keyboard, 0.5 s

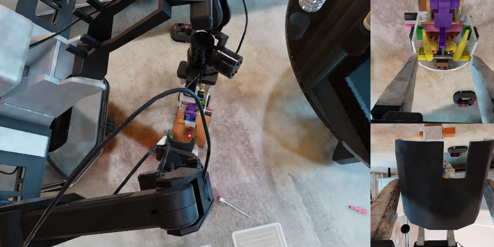R -16 764 204, 19 65 74, -96 -2 26, 88. L 31 678 356, -2 100 -9, -97 1 25, 61. Camera 987, 0 94 33, 100 0 0

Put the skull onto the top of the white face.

R> d22 r23 w64 i5 q1 l2 x42 L> x1
